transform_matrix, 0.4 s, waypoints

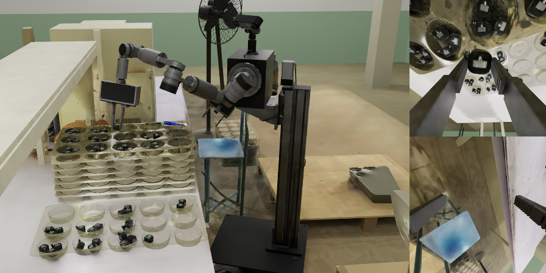R 394 -408 58, 55 -1 -84, 84 -2 55, 92. L 542 555 328, 9 19 -98, -100 2 -9, 29. Base. Head 59 43. Camera -272 2158 921, 25 -91 -34, -96 -26 0
right matrix: 0.026 0.837 0.546 0.394 1.000 -0.022 -0.014 -0.408 0.000 0.546 -0.838 0.058; gripper: 0.092
left matrix: -0.007 -0.996 0.088 0.542 -0.982 0.023 0.185 0.555 -0.186 -0.085 -0.979 0.328; gripper: 0.029
base: 0.000 0.000 0.000
head: 1.036 0.752

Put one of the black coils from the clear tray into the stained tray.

right matrix: 0.027 0.837 0.546 0.394 1.000 -0.022 -0.014 -0.408 0.000 0.546 -0.838 0.058
left matrix: -0.168 -0.986 0.020 0.586 -0.985 0.168 0.030 0.443 -0.033 -0.014 -0.999 0.272; gripper: 0.000
base: 0.000 0.000 -0.001
head: 1.035 0.752
